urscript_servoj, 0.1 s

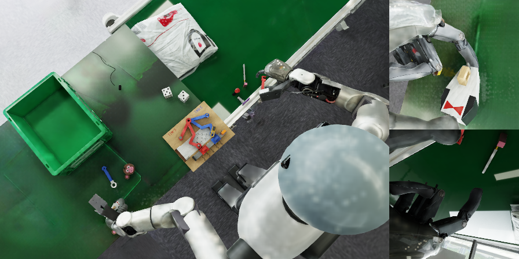R joints 3 -45 13 -111 37 18 18, 348 -342 129, 18 17 -97, 98 -1 18, 53, tips 95 90 104, 39 160 136, 15 103 70, -4 109 76, -20 105 68. L joints -42 -7 72 -71 -75 -34 35, 396 516 42, 36 -44 -82, 3 -88 48, 55, tips 98 -97 96, 41 -161 135, 15 -102 70, -3 -112 70, -17 -107 70. Camera 246 168 1236, 14 -12 -98, -68 -73 -1
servoj([0.0503, -0.7852, 0.2235, -1.9294, 0.6438, 0.3069, 0.3084]) # right
rq_move(103) # right
set_thumb([0.095, 0.090, 0.104]) # right
set_index([0.039, 0.160, 0.136]) # right
set_middle([0.015, 0.103, 0.070]) # right
set_ring([-0.004, 0.109, 0.076]) # right
set_little([-0.020, 0.105, 0.068]) # right
servoj([-0.7393, -0.1145, 1.2614, -1.2329, -1.3091, -0.5961, 0.6129]) # left
rq_move(96) # left
set_thumb([0.098, -0.097, 0.096]) # left
set_index([0.041, -0.161, 0.135]) # left
set_middle([0.015, -0.102, 0.070]) # left
set_ring([-0.003, -0.112, 0.070]) # left
set_little([-0.017, -0.107, 0.070]) # left

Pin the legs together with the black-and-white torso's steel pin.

rq_move(89) # right
set_thumb([0.095, 0.091, 0.104]) # right
set_index([0.039, 0.159, 0.136]) # right
servoj([-0.7437, -0.1258, 1.2611, -1.2720, -1.3071, -0.6262, 0.6267]) # left
rq_move(224) # left
set_middle([0.015, -0.101, 0.070]) # left
